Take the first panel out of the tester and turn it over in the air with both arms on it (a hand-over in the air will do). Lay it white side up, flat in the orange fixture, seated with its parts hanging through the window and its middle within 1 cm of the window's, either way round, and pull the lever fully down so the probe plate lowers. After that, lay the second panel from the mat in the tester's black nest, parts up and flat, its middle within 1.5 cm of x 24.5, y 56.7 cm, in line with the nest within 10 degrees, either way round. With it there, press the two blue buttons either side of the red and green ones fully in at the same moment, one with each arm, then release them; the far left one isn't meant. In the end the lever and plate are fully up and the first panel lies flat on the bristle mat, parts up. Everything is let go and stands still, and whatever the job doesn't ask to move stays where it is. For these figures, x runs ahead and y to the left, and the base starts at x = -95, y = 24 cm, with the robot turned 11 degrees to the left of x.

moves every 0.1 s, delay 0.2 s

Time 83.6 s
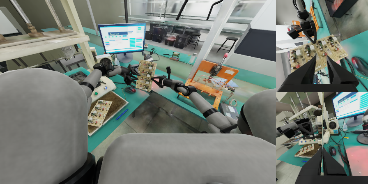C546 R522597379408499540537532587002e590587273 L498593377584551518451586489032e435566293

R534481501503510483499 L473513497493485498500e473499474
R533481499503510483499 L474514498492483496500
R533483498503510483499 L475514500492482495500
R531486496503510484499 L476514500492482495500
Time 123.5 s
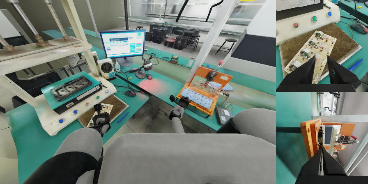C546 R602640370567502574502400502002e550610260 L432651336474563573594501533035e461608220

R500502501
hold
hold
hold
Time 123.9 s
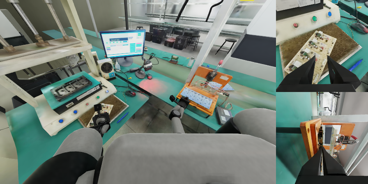C546 R602640371567502574502400501002e551610260 L432651336474563573594501533035e461608220

hold
R500501499
R500502499
R500502498
R500502498
R500502498
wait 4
R500498500
R500496500
R501494500
R501493499
R501495498
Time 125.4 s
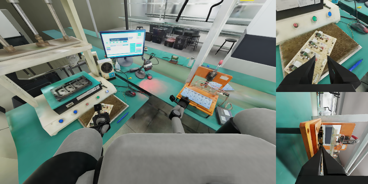C546 R602640371567503574503400501002e551610260 L432651336474563573594501533035e461608220

R500495499
R500496501
R500498500
R499498500
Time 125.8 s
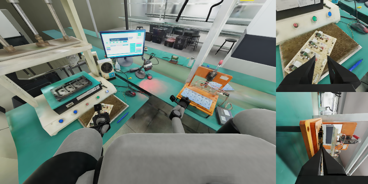C546 R603640370567505574505400502002e550610259 L432651336474563573594501533035e461608220

R499498501e494498504
Re495498504
R499498500
R499497500
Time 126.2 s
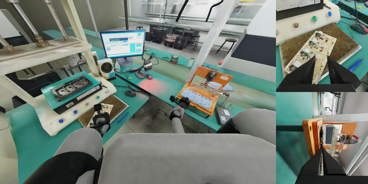C546 R603641370567504574504400502002e550610259 L432651336474563573594501533035e461608220

R500498500
R500497500
R499498500
R499497500
R499497500
R499498500
R500497500
R499497500
R499497500
R500497500
R500497501
R499497500501501500499
R500498500501501500514
R499497500501501500505
R500497500
hold
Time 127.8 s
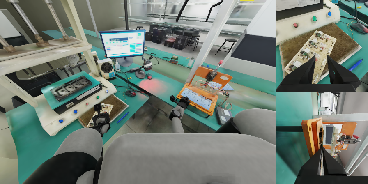C546 R603640370567503574504400501005e549610260 L432651336474563573594501533035e461608220

R500497500499500501506
R500497500498500502506
R501496501496499503505
R500497500495498503500
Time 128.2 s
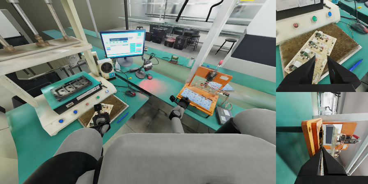C546 R603641370567504574505400501003e549610260 L432651336474563573594501533035e461608220

R498497500497499501500e502501493 Le500499499
R499497498497499501500
R498496498496498502500
R497496496496497501500
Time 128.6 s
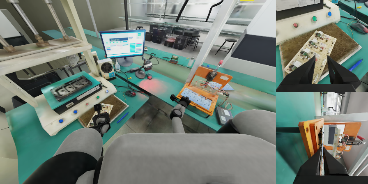C546 R603641371566512574511401506005e549611258 L432651336474563573594501533035e461608220

R496496494497496500500
R495496492496496501500
R495494493495496501500
R496487493492497504514
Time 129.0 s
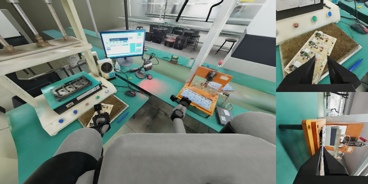C546 R602641369563519576515402512005e550611253 L432651336474563573594501533035e461608220

R498482491488499506514
R510472483491501507515
R521470474494503508508
R525475472496504506509
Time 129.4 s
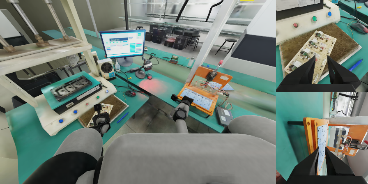C546 R601636366557533575523406525020e551612246 L432651336474563573594501533035e461608220

R522481475497504505505
R510489487498502503500
R504494495
R500497500
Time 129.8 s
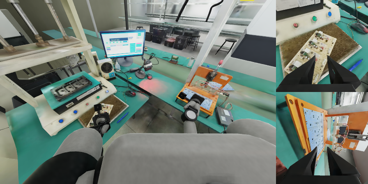C546 R609628357558542570532409528029e553613240 L432651336474563573594501533035e461608220

R500498499
R500498499
R501497499
R501497499
R500497500
R500497500
R500497500
R500498499
R500498499
R501498499
R502491501501501500500
R503483502502501501500
R505467506503503504500
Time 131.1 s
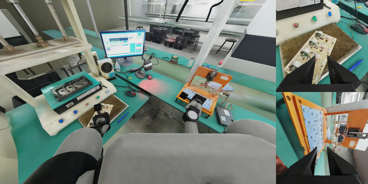C546 R610627356558543569533410528029e553613240 L432651336474563573594501533035e461608220

R509451509506504505500
R513439512508506506500
R514439511508507508500
R514444513509508510500
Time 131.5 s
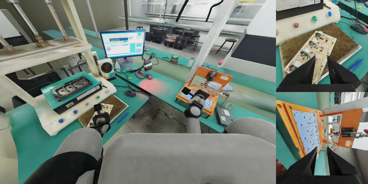C546 R610619358556544570537411527029e553613242 L432651336474563573594501533035e461608220

R516448513510509511500e502492539
R515456513511510512508e500490540
R515460515512510513508
R513464516512510515509
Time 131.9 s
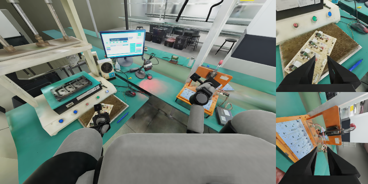C546 R617597364558545568553416510031e553610257 L432651336474563573594501533035e461608220

R513465516511510516505
R513463516512510515507
R513465516512510515505
R512472517512509515500
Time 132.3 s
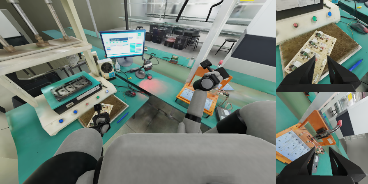C546 R623584370558546567568427490041e551604274 L432651336474563573594501533035e461608220

R512478517512509515500
R513485517511510514500
R514488516511511514500
R513490517512510514500
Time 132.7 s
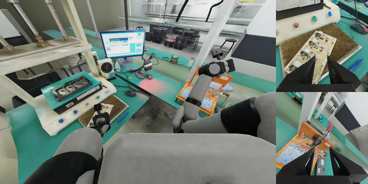C546 R629576376557548567579446471044e549594289 L432651336474563573594501533035e461608220

R514490517512510514500
R514490517511510514500
R513489517511510514500
R513489517511510513500
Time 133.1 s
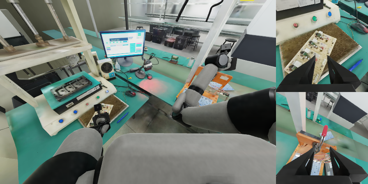C546 R635575382557549566582465456044e548584298 L432651336474563573594501533035e461608220

R513491518510509513500
R513496518508507510500
R514497517506505506500
R514496510504504503500
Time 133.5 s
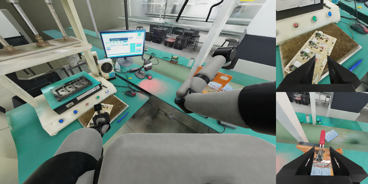C546 R640575390554552566580492441044e550570307 L432651336474563573594501533035e461608220

R513498505502504502500
R511499505501503501500
R510500505
R510499503501502500500
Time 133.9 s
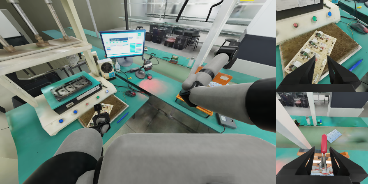C546 R643577395553552567578500438044e554563309 L432651336474563573594501533035e461608220

R510498502
R507497501
R507498501500502500500
R508498501
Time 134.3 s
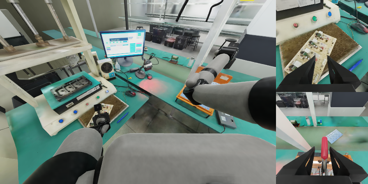C546 R645579398553551567578502437044e557561309 L432651336474563573594501533035e461608220

R508499500
R507496498
R506495498
R505495497
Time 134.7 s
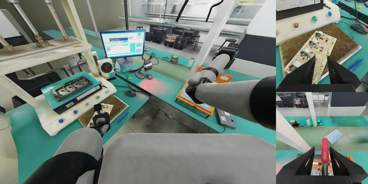C546 R646580399553552567578502437044e559560310 L432651336474563573594501533035e461608220

R504496497
R504496497
R504497497
R504496497
R504496497
R504497497
R503497497
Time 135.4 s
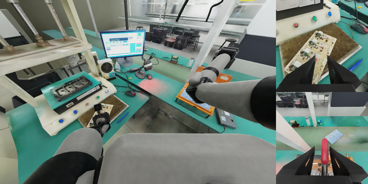C546 R647579399553552567577502437044e559559310 L432651336474563573594501533035e461608220

R502497498
R501498499
R501499499
R501498498
R502498498
R501498499
R501498499
R501498498
R502498498
R501499499
R501499499
R503497497500501500495
R504496496500501500495
R503497497500501500492
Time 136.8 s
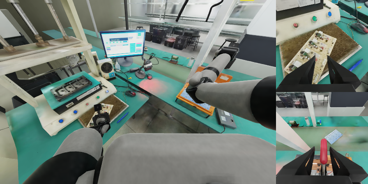C546 R647579399554551567577502436044e559559310 L432651336474563573594501533035e461608220

R503496498500501500492
R502496498500500500492
R502496498500500500492
R501498499500500500492
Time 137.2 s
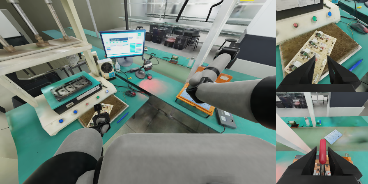C546 R648579399554551567577502436033e559559310 L432651336474563573594501533035e461608220

R500499499500500500492
R501499499500500500492
R501499499500500500492
R500499499500500500492
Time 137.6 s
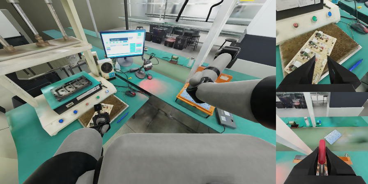C546 R648578398554551567577502436019e559559310 L432651336474563573594501533035e461608220

R500499499500500500495
R500499499500500500495
R498496496500500500506
R496493493
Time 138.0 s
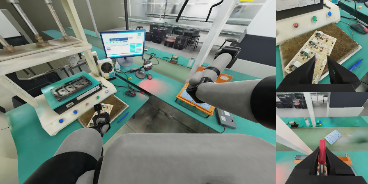C546 R648578398554551567577502436018e559559310 L432651336474563573594501533035e461608220

R490488486501500499500
R485487480501501498500
R481488475501501497500
R478494474501500498500
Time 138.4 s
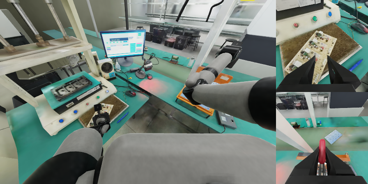C546 R646575395554550568577504436018e555562309 L432651336474563573594501533035e461608220

R477500473502500498500
R477505472
R479511472501501498500e478531481
R480515472e483535476
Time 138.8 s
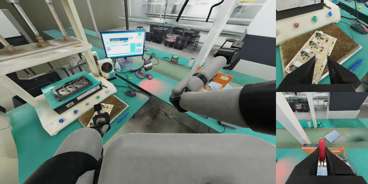C546 R637572385556545569577503436018e543570305 L432651336474563573594501533035e461608220

R481523475501501499500
R483529475501501499500
R485534479e487530471
R487539481500502500500e494532469
